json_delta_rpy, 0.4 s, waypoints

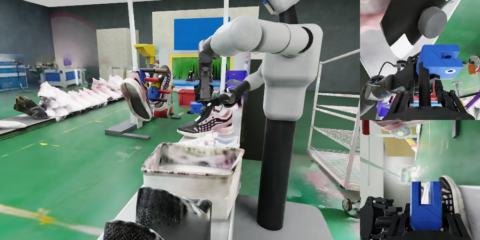R 372 9 101, 46 89 -7, 0 -8 -100, 44. L 349 41 151, 13 -58 -81, 98 22 0, 32. Camera 146 1144 328, 27 -93 -25, -96 -28 1

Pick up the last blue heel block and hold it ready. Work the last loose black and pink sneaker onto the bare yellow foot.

{"right": {"position": {"x": 0.0, "y": 0.0, "z": 0.2}, "rotation": {"roll": 0.1, "pitch": 0.0, "yaw": 0.1}, "grip": 0.00}, "left": {"position": {"x": -0.1, "y": -4.1, "z": -5.9}, "rotation": {"roll": 0.3, "pitch": 0.6, "yaw": 0.0}, "grip": 0.00}}
